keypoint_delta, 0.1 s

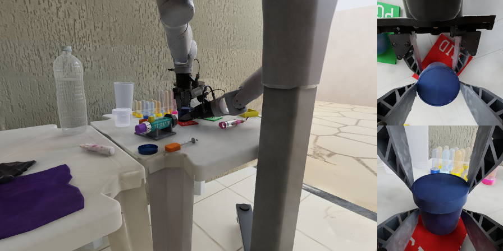R -20 234 990, -84 34 42, 44 0 90, 53. L -28 192 993, -1 100 1, -48 0 -87, 58. Camera 254, 0 27 96, 100 1 0

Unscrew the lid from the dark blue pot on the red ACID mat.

R500500500504500507497500493 L499502498529500500474501497
